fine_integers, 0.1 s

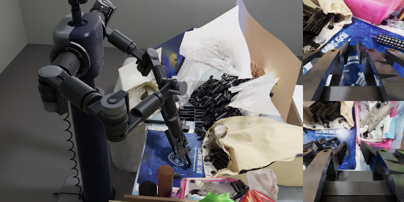R 511 -325 221, 26 0 -97, 1 -100 0, 36. L 543 -202 19, 45 -64 -62, -82 -57 0, 17. Camera 502 -1497 1273, -9 82 -56, 99 11 0
51072,-32464,22088,31125,115,4039,3558,54252,-20223,1898,22281,-11563,10816,1728

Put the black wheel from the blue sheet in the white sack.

51075,-32469,22100,31124,110,4039,3842,53538,-19531,4198,22235,-11606,10824,1399
